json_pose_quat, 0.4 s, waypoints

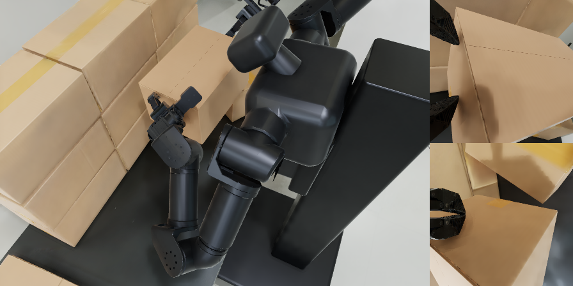R 335 -356 416, 50 40 -77, -14 91 39, 0. L 368 19 408, 44 -67 -59, -77 6 -64, 84. Camera -87 583 1229, 25 -50 -83, -90 -43 -1
{"right": {"position": [0.335, -0.356, 0.416], "rotation": [0.269, -0.016, 0.940, 0.210], "gripper": 0.000}, "left": {"position": [0.368, 0.019, 0.408], "rotation": [0.015, 0.517, -0.728, 0.450], "gripper": 0.084}}

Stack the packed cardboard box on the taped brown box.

{"right": {"position": [0.327, -0.361, 0.416], "rotation": [0.263, -0.012, 0.937, 0.230]}, "left": {"position": [0.365, -0.017, 0.411], "rotation": [0.048, 0.489, -0.733, 0.471], "gripper": 0.081}}
